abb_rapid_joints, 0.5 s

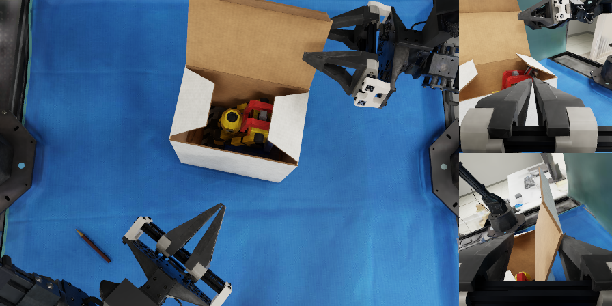R joints -28 -22 59 -29 -40 39, 129 -102 282, 18 98 -2, 94 -18 -29, 44. L joints -40 23 15 -88 -95 51, -98 29 251, 79 -61 8, -61 -79 1, 0. Camera -129 24 789, 20 -2 -98, 1 -100 2
T_ROB_R: MoveAbsJ [-28.1,-21.6,58.9,-28.6,-40.2,39.1], vmax, fine, tool0;
T_ROB_R: g_MoveTo 44.3;
T_ROB_L: MoveAbsJ [-39.5,22.9,15.1,-87.7,-94.7,51.5], vmax, fine, tool0;
T_ROB_L: g_MoveTo 0.0;

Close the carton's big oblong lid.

T_ROB_R: MoveAbsJ [-15.9,-24.6,59.9,-9.6,-34.6,1.9], vmax, fine, tool0;
T_ROB_R: g_MoveTo 33.8;
T_ROB_L: MoveAbsJ [-39.5,22.6,15.3,-87.6,-94.7,51.5], vmax, fine, tool0;
